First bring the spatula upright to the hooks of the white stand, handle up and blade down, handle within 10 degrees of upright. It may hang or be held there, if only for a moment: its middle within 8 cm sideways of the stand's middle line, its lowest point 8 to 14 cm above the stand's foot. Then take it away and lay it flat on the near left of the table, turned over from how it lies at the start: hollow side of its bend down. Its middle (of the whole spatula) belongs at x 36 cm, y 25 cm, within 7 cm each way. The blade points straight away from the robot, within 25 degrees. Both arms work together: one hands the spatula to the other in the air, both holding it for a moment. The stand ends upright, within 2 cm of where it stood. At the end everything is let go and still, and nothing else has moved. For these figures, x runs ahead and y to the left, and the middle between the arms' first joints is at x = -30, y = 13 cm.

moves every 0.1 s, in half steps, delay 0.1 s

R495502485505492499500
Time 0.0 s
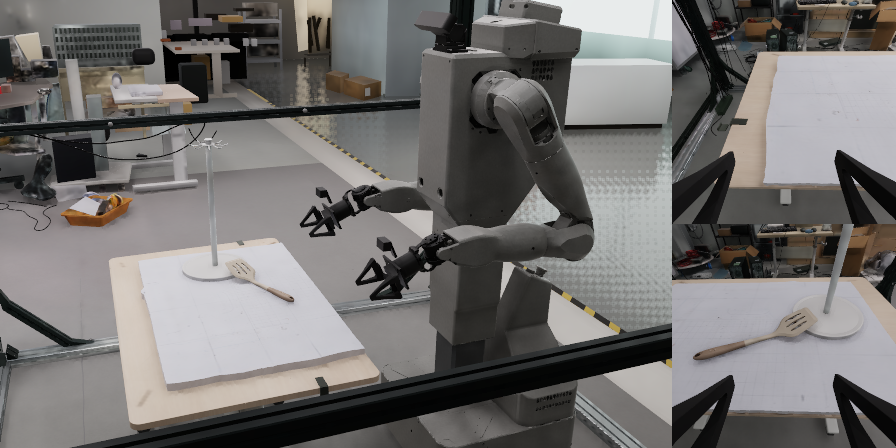C520 R474690755415539465464503593089e624676806 L516689644414539468466501594089e663675703

R489502471510484499500
R478500447517470498495
R469502435523462497495
R461504424530452497492
R454504420534446497495
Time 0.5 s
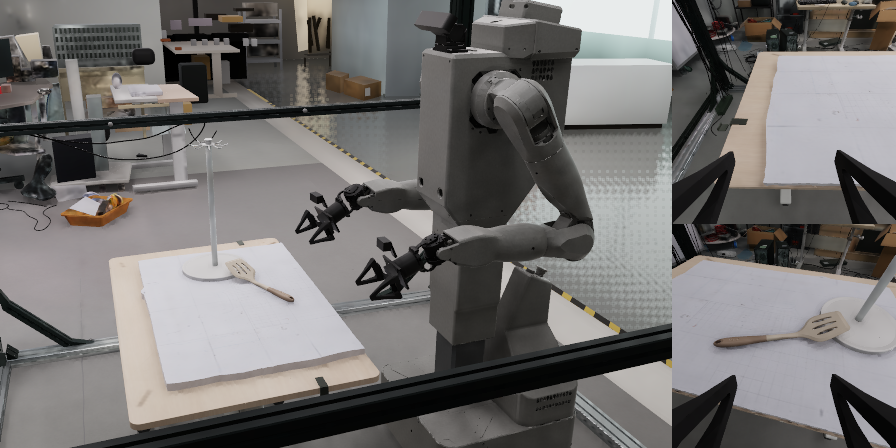C520 R472691742426547452443495582083e610679815 L516689644414539468466501594089e663675703

R455510418539438497493e299496586
R452514416541432497495e273480582
R450518419546426497493e252462574
R448524418551420495495e231442559
R447532420557412494493e214422545
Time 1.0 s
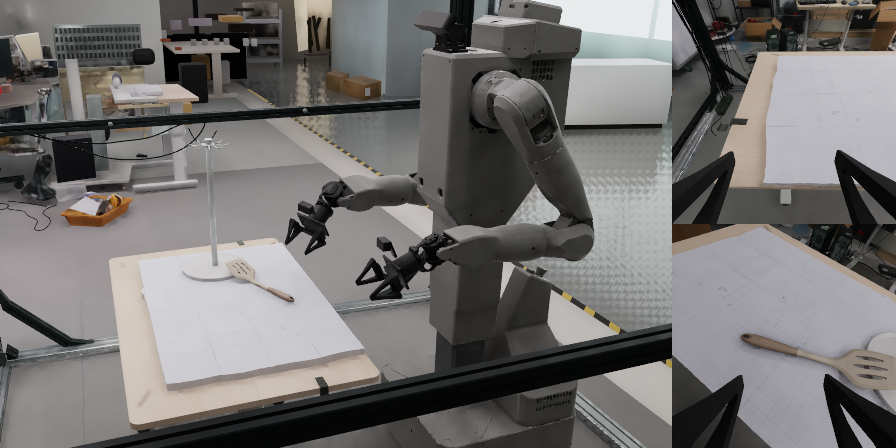C520 R468694727447558438418484555072e580679827 L516689644414539468466501594089e663675703

R445540424564402494495e198404524
R444548430571394493493e189386504
R442556438578384493495e182372477
R440566448586374492493e181360454
R439572462588370492500e192358435
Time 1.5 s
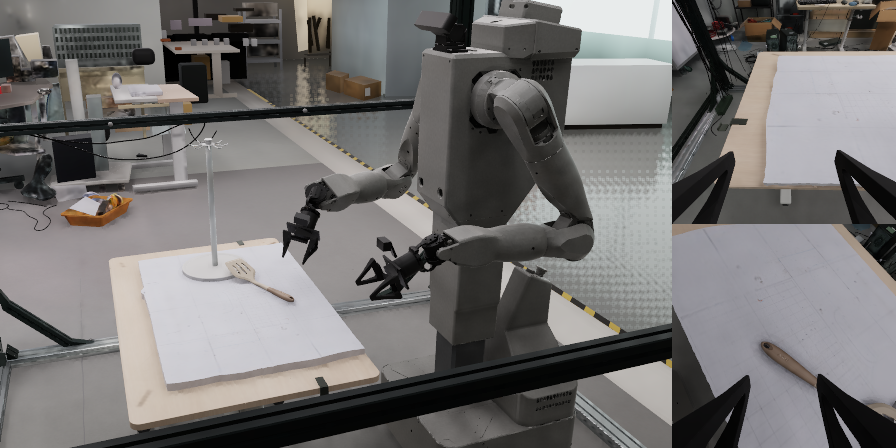C520 R467698712472570434404479518059e552674829 L516689644414539468466501594089e663675703

R437568481587380493500e220362432
R435572496592376494500e231360416
R431576510594374495500e245360401
R430574524593378497500e267366395
R429570537592384498500e290372392
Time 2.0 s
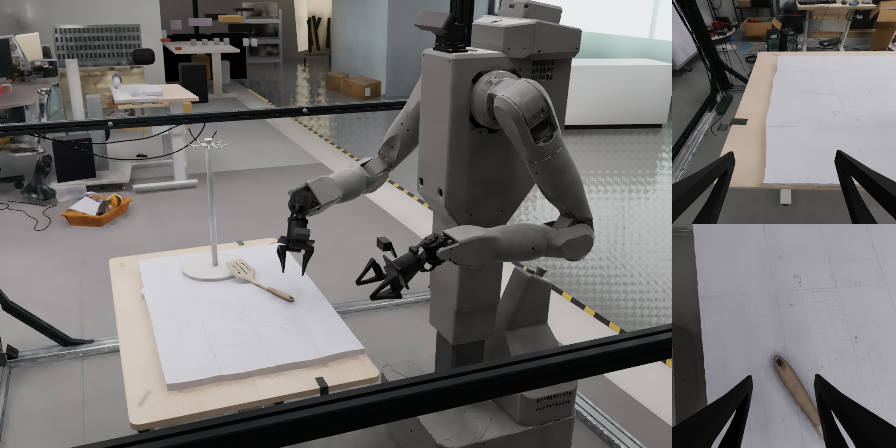C520 R468704702496580441404481481055e531667824 L516689644414539468466501594089e663675703

R429560546584396499500e315382400
R428548551576408501500e340392408
R430534552566426502500e369406423
R435518548554442504500e396422436
R442504540540460503500e423440453
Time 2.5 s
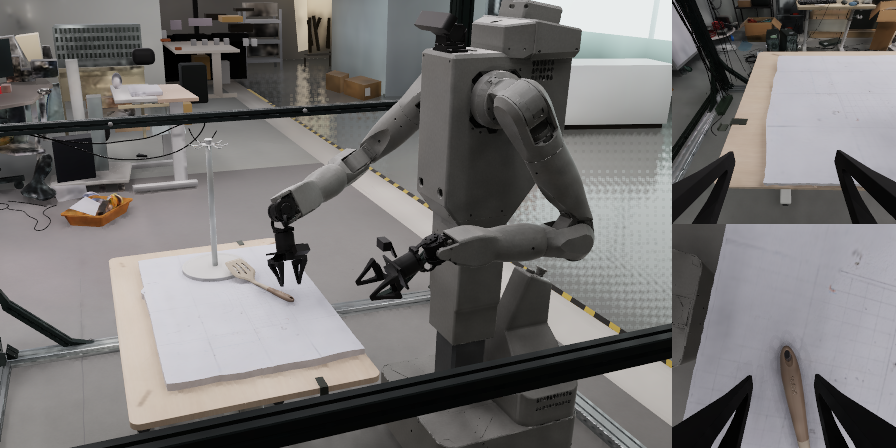C520 R466713703514591462416490447055e515658816 L516689644414539468466501594089e663675703

R452494527526476504500e448458470
R464486509509492505500e474478485
R488490497
hold
R503504499
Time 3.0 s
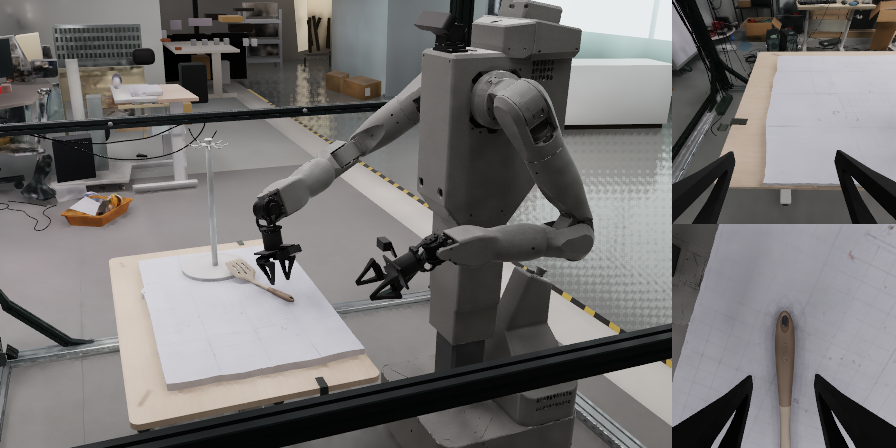C520 R458713708517597481427500432055e505650810 L516689644414539468466501594089e663675703

hold
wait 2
R499510497
R502520497
R503534495500500500495
R506544494501500498495
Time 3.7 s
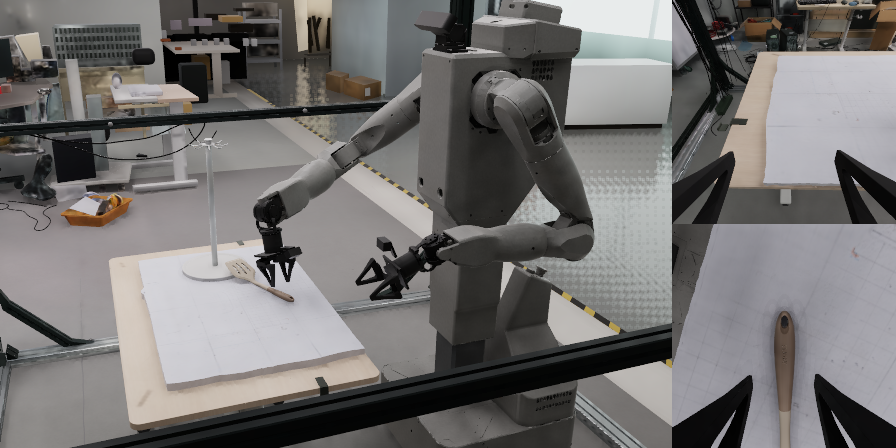C520 R458715708517597481427499432054e506651810 L516689644414539468466501594089e663675703

R505544496501500498495
R505538496
R502530497
R499526497
R500518500500500500495
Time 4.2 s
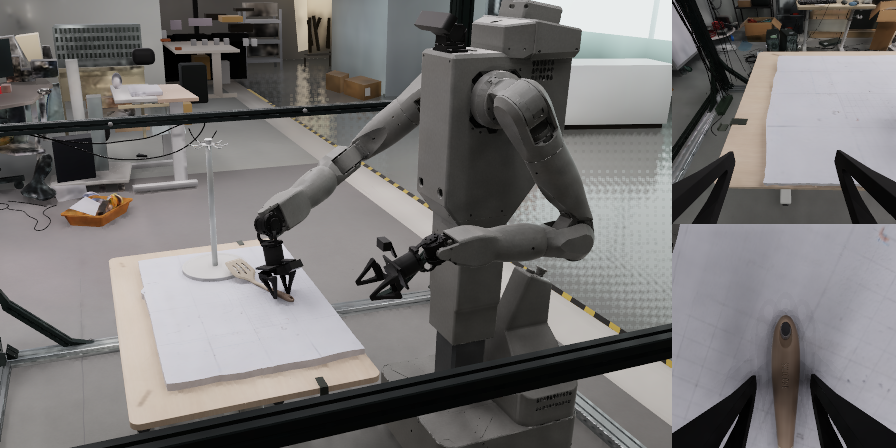C520 R459724707518597481427500432048e508654807 L516689644414539468466501594089e663675703

R500520500499500502495
R499520497501500503460
R498518496500502504460
R491518492496504507470
R488516486493504512478
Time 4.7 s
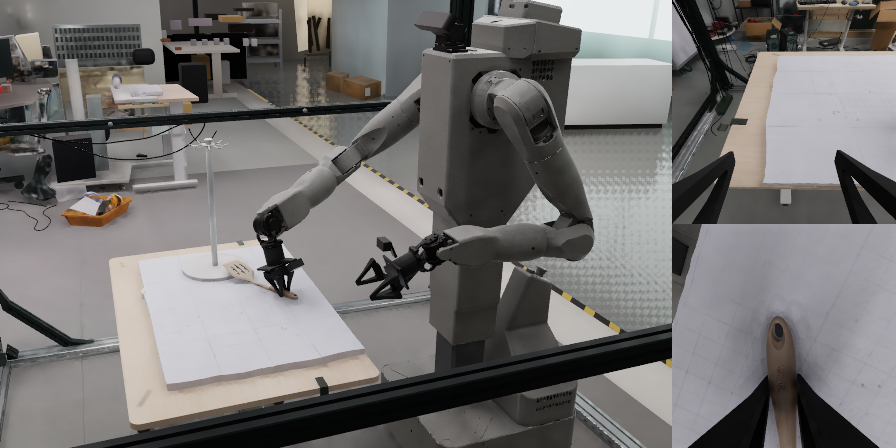C520 R461724709523596484428505430023e507654807 L516689644414539468466501594089e663675703

R490514489494502510478
R490514489495502509478
R489514491498502508490
R491514492498502508490
R490514489496502507490
R490514489496502507490
R489514491498502508490
R489514491498502508490
R490514489496504507490
R490514489496502507490
R492500490496502507490
R490486489496504507490
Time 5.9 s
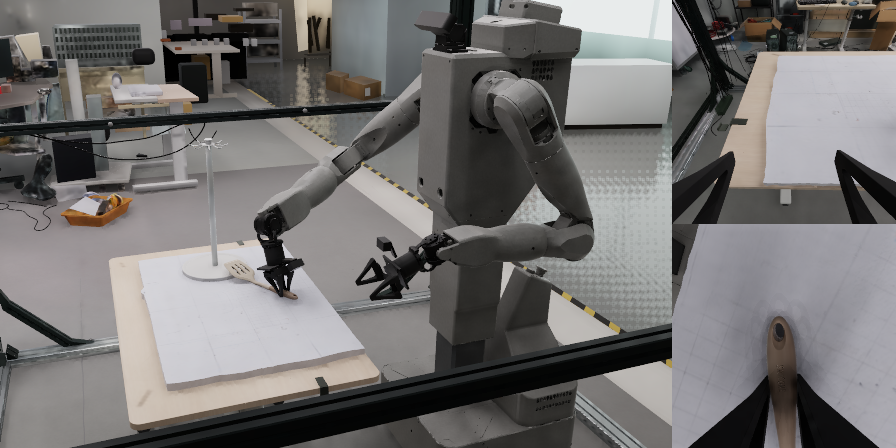C520 R460724709521596483428504431023e508654807 L516689644414539468466501594089e663675703

R492456493494504506490
R499428502493504500490
R495408509474514496490 L488494509499506502500
R484400519459524494490 L475488518498510503500
R487406539453528493490 L454478531494520506500
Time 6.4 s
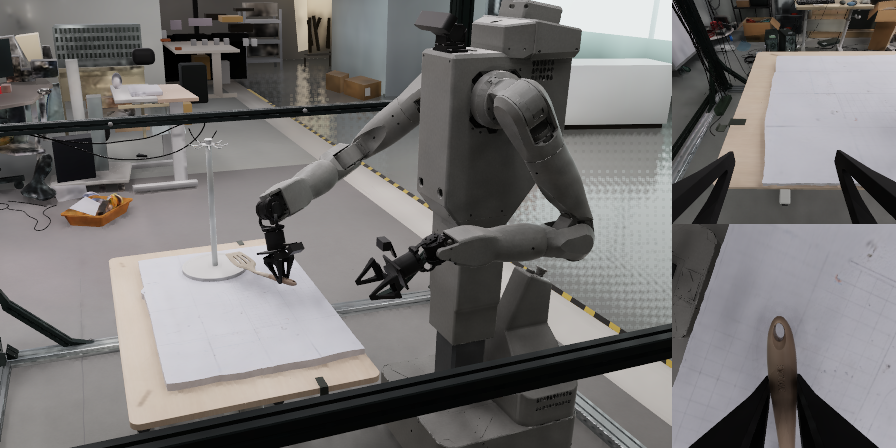C520 R459708705518593467424492436023e509653813 L515689645413539470467501595089e663675702

R497424549453528489490 L437466540493526508500e475516436
R508464537473518491490 L457476521494516506500
R504464540475516492490 L448472525491520507494
R500464519477510496490 L464484521495516504494
R493444531468514495490 L445474537493526508500
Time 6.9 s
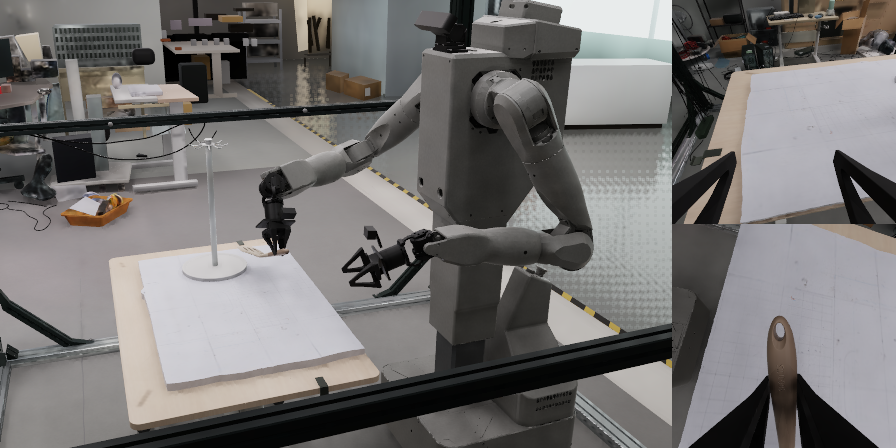C520 R457691713514575435412480457023e519654832 L504683654407533484485504599085e658678691

R488464532480514498490 L463478520494516506500
R487454550474516494490 L447472531490524508500
R493468535480510495490e534508529 L462482522494516506500
R487452546471516494490e547510535 L448478537493526508500
R495470532480510495490 L464482521494518506500
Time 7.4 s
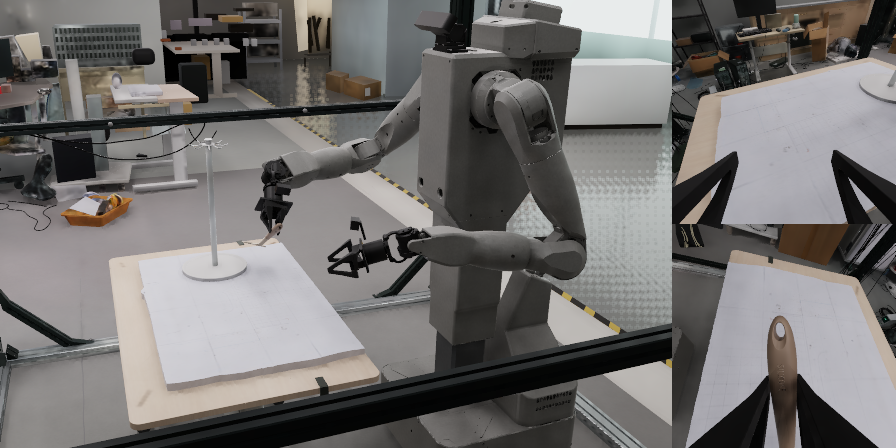C520 R453678721507557418407474474023e527655841 L493678662404527500503508600083e650681681

R486452552472514493490 L448474530490526508500
R472434572463520492490 L431466545488536512500
R458420591454526491490 L421464560486548512493
R459434597457526491490 L423458540485544514493
R482472554476514493490 L448470518489526510500
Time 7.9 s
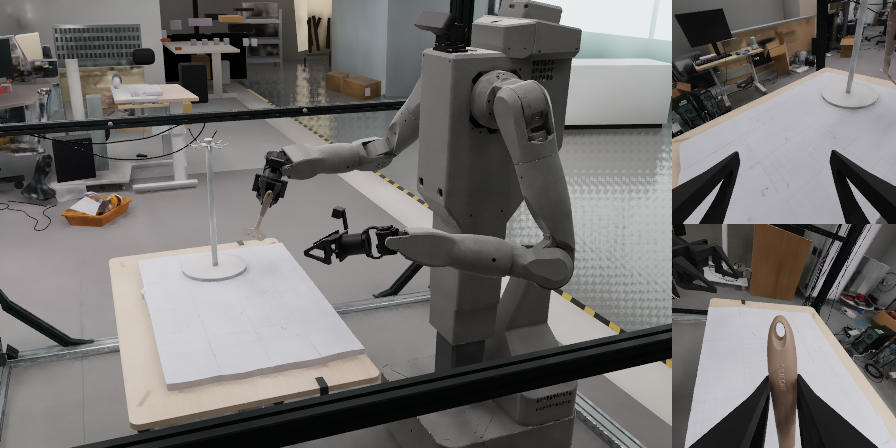C520 R445659738494528404403474498023e537656849 L479672675406520529532517593078e637682667

R479474551475514492490 L452478523491528511500
R487476530480508495490 L472492523494522506500
R466454557471516494490 L463488532491528507500
R479476536483510497490 L469482514493520508500
R463460555471516494490 L462484522490528508500
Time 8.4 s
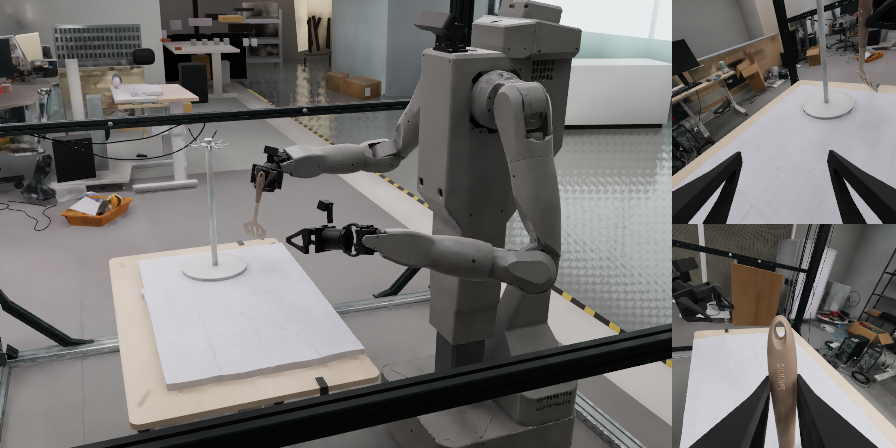C520 R440652748485509402403481513023e544658851 L470667681413516547549525583076e625681657

R475478531480510495490 L472486516493520508500
R462460549468516495490e516528470 L467488525492528509500
R475480531481510496490e510522476 L474488517495522509500
R455462541466516494490 L468490523490532508494
R440460546456522492490 L465484528488538512494
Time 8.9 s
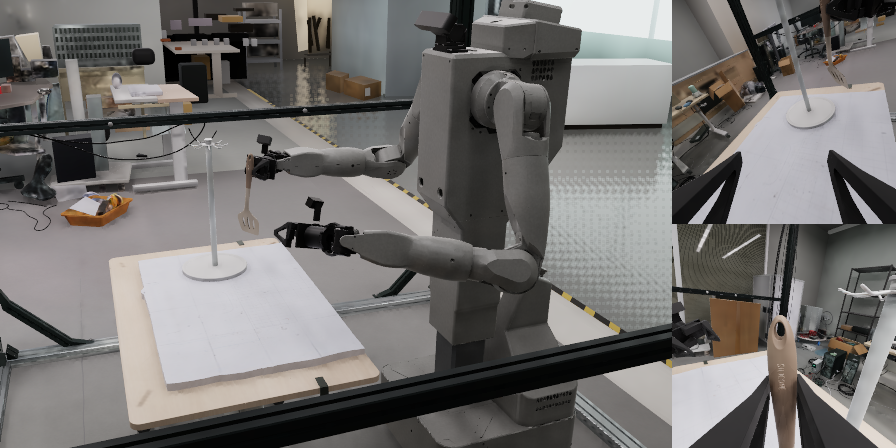C520 R431643761472487405405490529023e548663847 L463665689427513567567534566075e609677649

R451462536465518496490 L469490521489530510500
R459476511480510498490 L470484512491526511500
R454476503485506498490 L479490520493534512500
R448470506488506500490 L481502521492532509495
R460476497495502501490 L480492511493524508495
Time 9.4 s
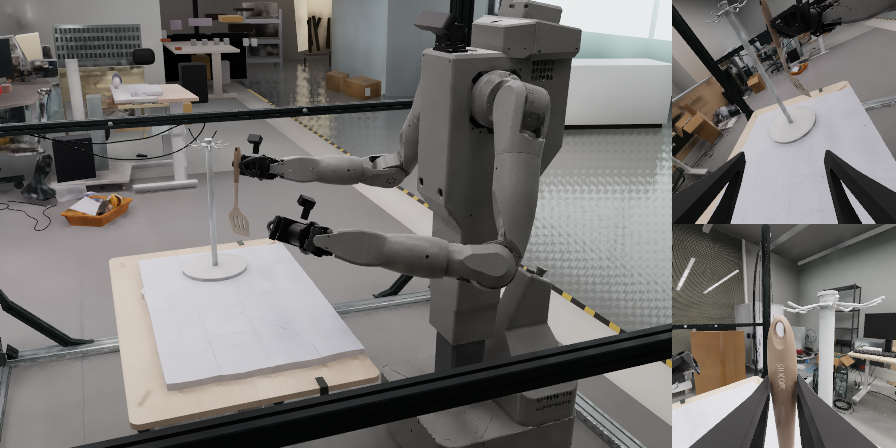C520 R420638766461470413409501540023e547668838 L459665695447514584579544542070e595673644

R476484493 L487492511496516507495
R485490494 L492494509497512505500
R494492499 L494496506
R497492501 L498504503
R498494499
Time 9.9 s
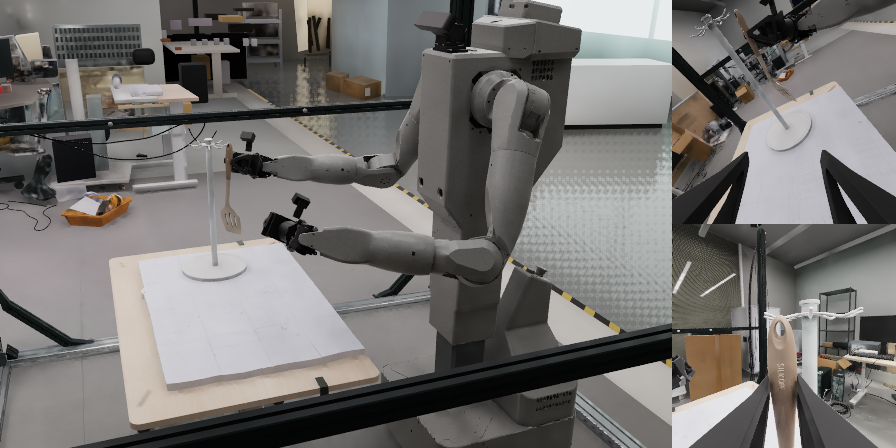C520 R414636766460468414409502542023e542667835 L456663696458516589581550530064e587670643

R498494499
R498494499
R497494501
R500496500
hold
hold
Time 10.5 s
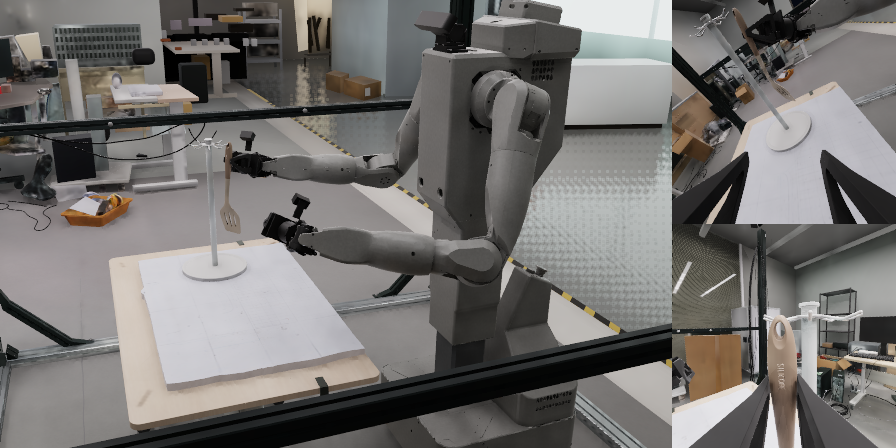C520 R414635766460467414409501542023e542667835 L456664696458515590581550529064e586670643

hold
R517502507
R533502515
R560514505501490505490
R579530488503480511490
R584534456505470519490
R581536429505462524490
